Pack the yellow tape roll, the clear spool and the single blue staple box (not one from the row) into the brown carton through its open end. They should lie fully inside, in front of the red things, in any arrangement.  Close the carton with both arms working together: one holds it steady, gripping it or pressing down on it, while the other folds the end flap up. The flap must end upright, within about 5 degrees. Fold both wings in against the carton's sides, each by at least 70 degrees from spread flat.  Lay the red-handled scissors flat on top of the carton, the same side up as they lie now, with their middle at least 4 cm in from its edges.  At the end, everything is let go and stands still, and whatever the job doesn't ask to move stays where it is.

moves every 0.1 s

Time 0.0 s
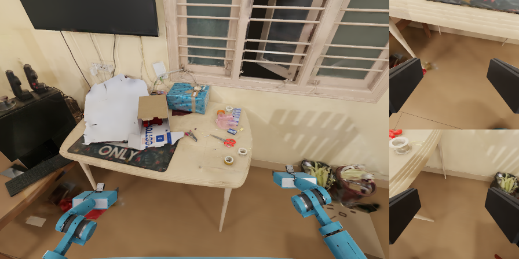C541 R610693385503566575600498497072e614656253 L400705370500565576600500500073e395659236 E500541

R502499491501501500500 L507499495501503500460 B500500501
R501496484502503500500 L513497491501506499460
R504496467503505500500e510503466 L525496482502511499460
R507495455504507500500e513503452 L535494476503515499460
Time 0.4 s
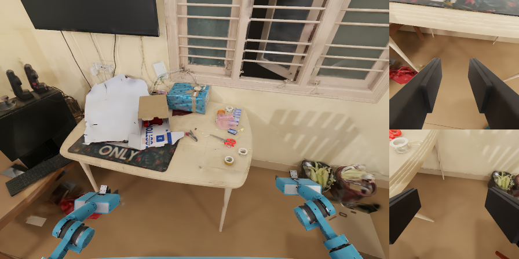C541 R612691375508563577600498491072e614657242 L409703365510563577599498488022e391658232 E500541

R511496443504508499500 L543494469503518498470
R511495437505509499500 L548492466503521498485
R509496435505509500500 L550492464503522498500
R510496435504509500500 L550492464504522498500
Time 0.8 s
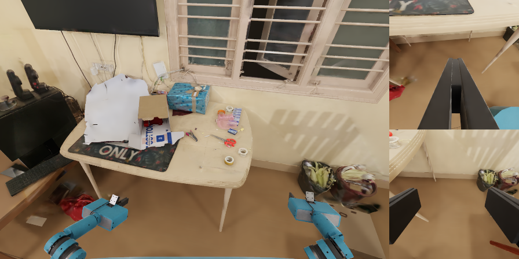C541 R618689349520557580598496478072e609655214 L430699351536558573591497458000e377655225 E500541

R511496435504509500500 L550492463504521498500
R511496434505510500500 L549492464504521498500
R511496434505510500500 L550492464503522498500e464487515
R511496434504510500500e463465438 L550492464503522498500e467487523
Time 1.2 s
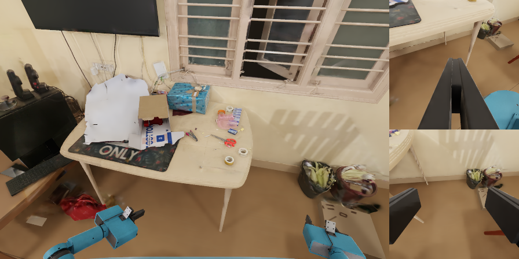C541 R624686322532550580593498465072e593645187 L452695336559553561573497431000e364650228 E500541

R512497434504510500500e460460445 L548491466504521498500
R512497434504510500500 L547491467504520498500
R515504447504509500500 L537493473503516498500
R518512459503508500500 L528495479502513499500
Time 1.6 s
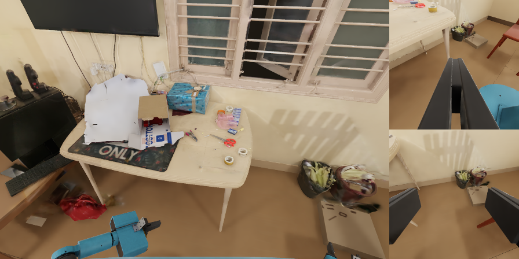C541 R630685298543544579588500452072e574631171 L470691324575548545552499415000e357647238 E500541

R515516485501506500500e498499499 L518497487501508499500e493495520
R511516507e525513504 L510498494501504499500
R503506512 L503500497
R499500505
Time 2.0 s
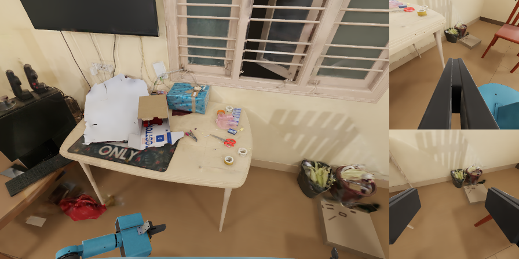C541 R635690297546544577586499449072e576632171 L474690321578546541547499412000e355646243 E500541

R498499502
R498499502
R498499502
R499499502
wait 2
B504503501
B508506500
B511509500
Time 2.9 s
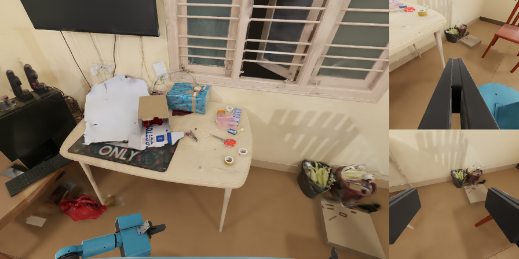C541 R635690298546544577586499449072e576632172 L474690322578546541547500412000e355646243 E500541

B514512500
B515513500
B515513500
B515513500
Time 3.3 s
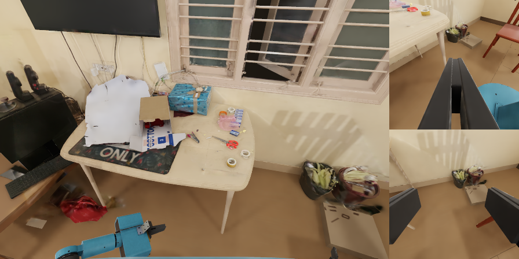C540 R633683299545544578587499450072e576625172 L472682321578546542547500412000e354638242 E500541

B515512500
B515512500
B515512501
B515512500
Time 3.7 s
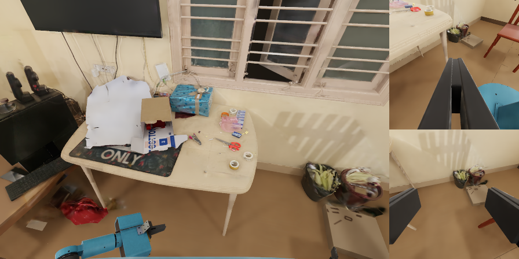C541 R631688302545544578587499450072e573630175 L470688324578546542548500412000e352644245 E500541

B515513500
B515513500
B515513500
B515513500
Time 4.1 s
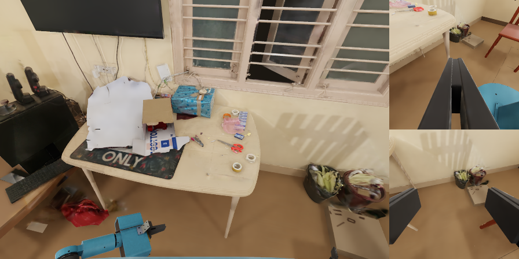C541 R629690300545544578586499450072e571633174 L468690323578546542547500412000e350646244 E500541

B515512500
B515512500
B515512500
B515512500
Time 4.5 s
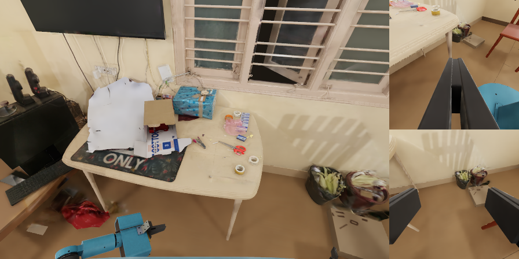C542 R629690298546544577586499450072e571633172 L468690322578546542547500412000e350646243 E500541

B515513500
B515513500
B515513500
B515513500
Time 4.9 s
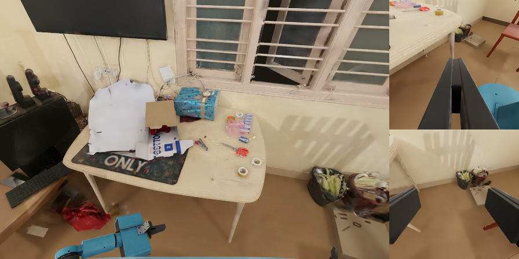C541 R631687299545544578586499450072e573629173 L470687322578546542547500412000e352643243 E500541

B515512500
B515512500
B515512500
B515513500
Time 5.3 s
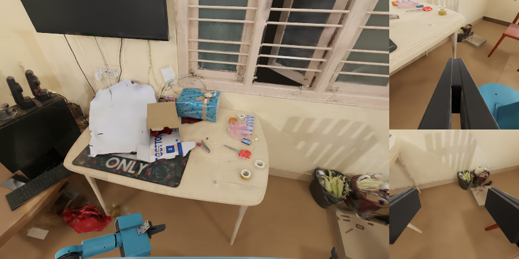C542 R632691296546544577586499449072e573633171 L471691321579546541546500411000e352647243 E500541

B515513500
B515513500
B515512500
B515512500
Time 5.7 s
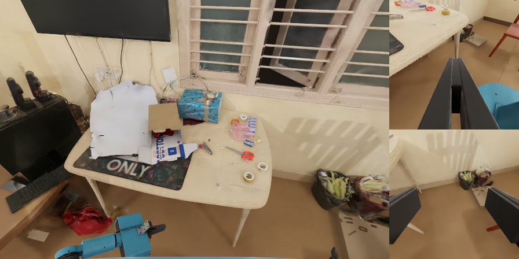C542 R631685301546544577586499450072e573627175 L470684325578546542547500412000e351640246 E500541

B515512500
B515513500
B515513500
B515513500
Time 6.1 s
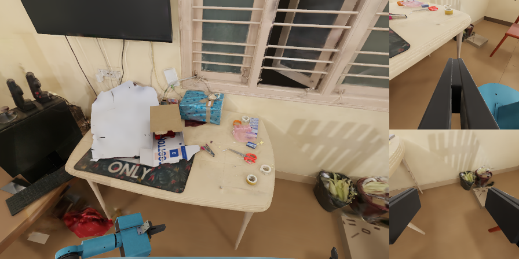C542 R633691296546544577586499449072e573633170 L472691321579546541546500411000e353647243 E500541

B515513500
B515512500
B515512500
B515512500
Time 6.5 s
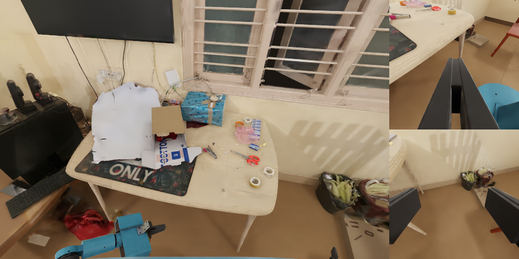C542 R631691297547544577586499448072e571633172 L470691322579546540546500411000e351647245 E500541

B515512500
B515513500
B515513500
B515513500
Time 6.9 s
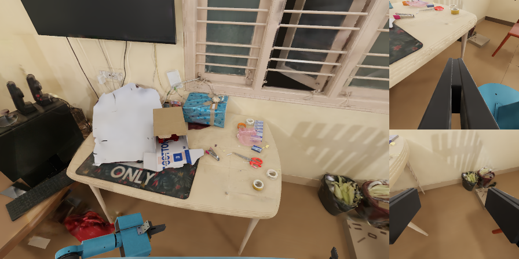C541 R630689299546544577586499449072e572632173 L469689323578546541547500412000e350645244 E500541

B515513500
B515512500
B515512500
B515512500
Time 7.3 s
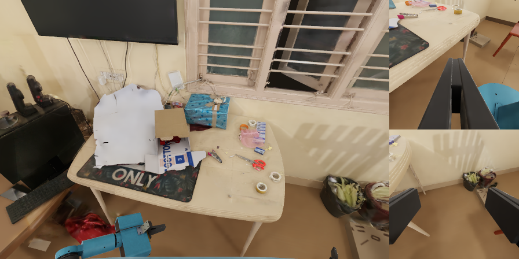C542 R631690298546544577586499449072e572632173 L470690323578546541547500412000e351646244 E500541

B515513500
B515513500
B515513500
B515512500
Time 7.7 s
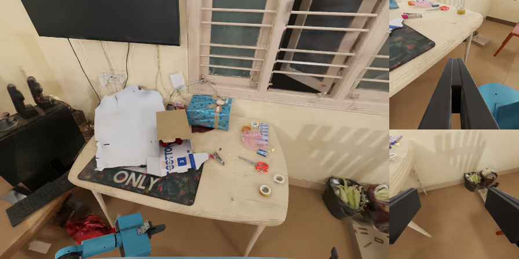C541 R633683299545544578586499450072e575626173 L472683322578546542547500412000e354639243 E500541

B515512500
B515512500
B515513500
B515513500
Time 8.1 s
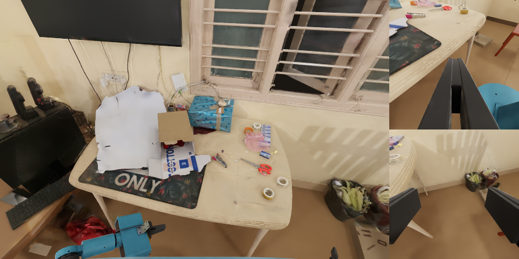C541 R628688299546544577586499449072e570630173 L467687323578546541547500412000e348644244 E500541

B515513500
B516513500
B515512500
B515512500
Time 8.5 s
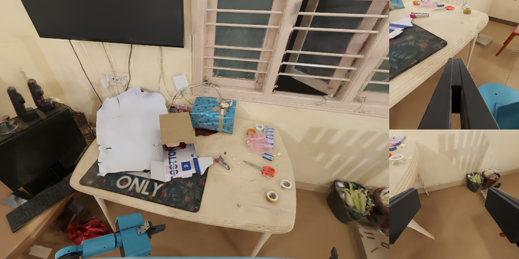C541 R629690301545544578587499450072e572632175 L468689324578546542548500412000e350646244 E500541

B515512500
B515512500
B515513500
B515513500
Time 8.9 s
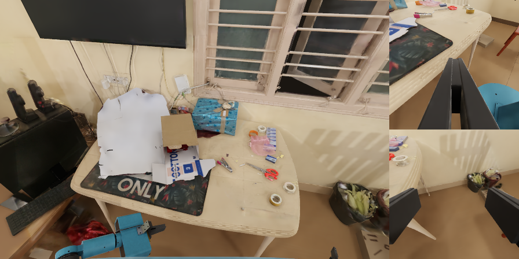C541 R634690299546544577586499449072e575632174 L473690324579546541546500411000e354646246 E500541

B515513500
B515513500
B515512500
B515512500
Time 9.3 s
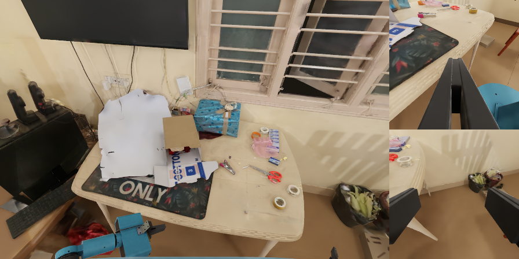C541 R630689300546544577586499449072e571631175 L469689325579546541546500411000e350645248 E500541

B515512500
B515513500
B515513500
B515513500
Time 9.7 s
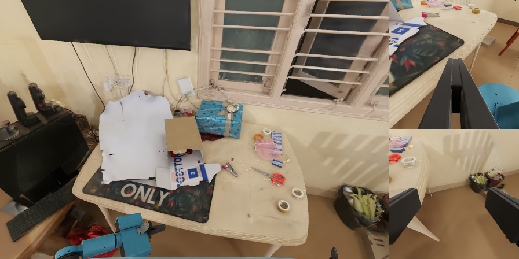C541 R631683296546544577586499450072e573626170 L470683319578546542547500412000e352639240 E500541

B515513500
B515512500
B515512500
B515512500
